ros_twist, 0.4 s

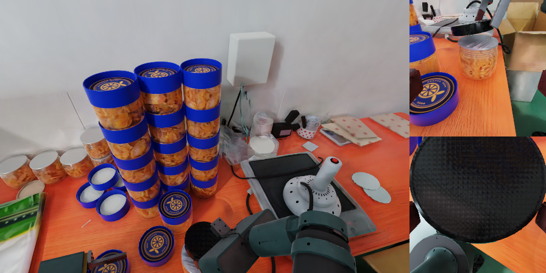R 567 -22 120, 25 43 -87, 66 -73 -17, 86. L 508 171 113, 36 -91 -21, -93 -37 0, 86. Base. Camera 388 0 596, 77 0 -63, 0 -100 0

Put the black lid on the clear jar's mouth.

right_twist: {linear: {x: -0.049, y: 0.023, z: -0.010}, angular: {x: 0.00, y: 0.04, z: 0.00}}
right_gripper: {position: 0.075}
left_twist: {linear: {x: 0.000, y: 0.000, z: 0.000}, angular: {x: 0.00, y: 0.00, z: 0.00}}
left_gripper: {position: 0.086}
cmd_vel: {linear: {x: 0.000, y: 0.000}, angular: {z: 0.000}}
